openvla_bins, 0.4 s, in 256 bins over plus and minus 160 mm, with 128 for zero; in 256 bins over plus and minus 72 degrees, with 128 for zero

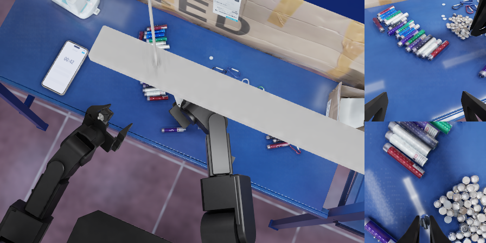R -2 -43 1391, -28 -7 96, 73 -66 16, 11. L -177 -13 1348, 55 -51 66, 75 65 -11, 78. Camera 1387, 1 -24 -97

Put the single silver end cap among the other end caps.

157 153 121 128 133 151 0 159 134 127 120 122 154 162
